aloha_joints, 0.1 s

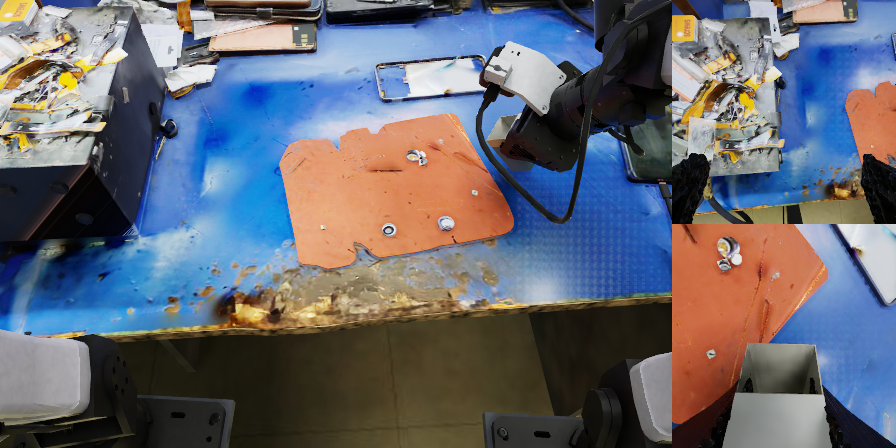R joints 0 88 52 -29 -17 -59, 342 -180 71, 40 30 -87, 84 -49 22, 37. L joints 13 76 100 -84 7 10, 275 273 318, 49 -1 -87, 0 -100 1, 94. Camera -82 -3 545, 53 6 -85, 6 -100 -3
[0.218, 1.335, 1.743, -1.468, 0.119, 0.173, 1.00, 0.007, 1.540, 0.899, -0.502, -0.304, -1.032, 0.40]

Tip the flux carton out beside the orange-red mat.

[0.218, 1.335, 1.743, -1.468, 0.119, 0.173, 1.00, -0.089, 1.520, 0.807, -0.221, -0.557, -0.916, 0.37]
